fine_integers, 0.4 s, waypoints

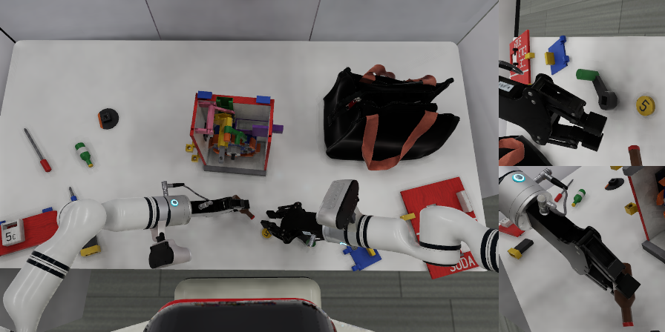R 235 -54 82, 17 78 -60, 81 -46 -37, 21. L 265 12 78, 14 -78 -61, -9 60 -79, 22. Camera 147 -11 866, 25 0 -97, -1 -100 0
23490,-5430,8242,-20888,-9868,-7020,2066,26530,1212,7763,-2176,27341,-13432,2151

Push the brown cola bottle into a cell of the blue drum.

22562,-7314,7542,-20531,-10189,-7271,2548,26647,1245,7710,-3605,27472,-13913,0
